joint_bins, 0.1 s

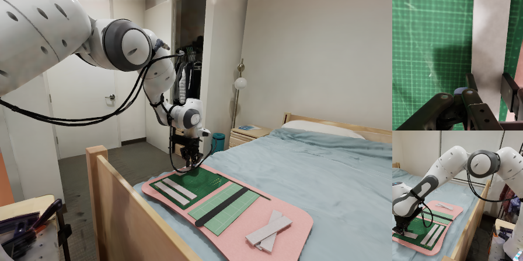R joints 11 52 7 -85 -8 136 10, 683 200 49, 0 0 -100, -20 98 0, 30. Camera 156 -421 458, 64 72 -26, 76 -65 7

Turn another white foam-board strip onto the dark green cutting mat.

122 121 132 118 124 131 106 0
